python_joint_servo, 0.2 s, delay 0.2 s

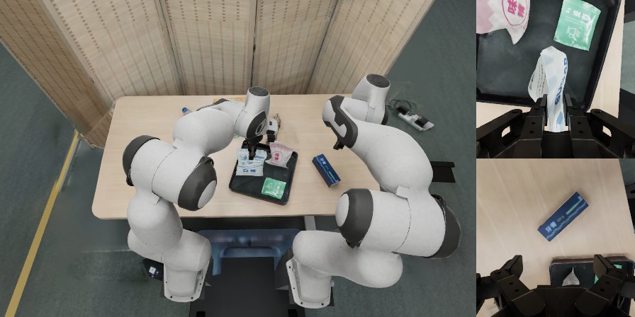R joints -6 -13 -5 -137 0 123 50, 453 -339 266, 0 2 -100, -96 28 0, 85. L joints -14 6 -15 -129 -4 124 19, 416 3 170, -20 2 -98, -98 2 20, 17. Camera -147 50 1190, 47 1 -88, 4 -100 1
right.servo_j([-0.111, -0.233, -0.084, -2.387, 0.008, 2.152, 0.865])
right.gripper.move(0.085)
left.servo_j([-0.244, 0.096, -0.261, -2.249, -0.068, 2.156, 0.339])
left.gripper.move(0.017)

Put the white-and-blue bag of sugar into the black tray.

right.servo_j([-0.125, -0.243, -0.090, -2.371, -0.027, 2.123, 0.858])
left.servo_j([-0.249, 0.135, -0.265, -2.242, -0.084, 2.192, 0.336])
left.gripper.move(0.000)
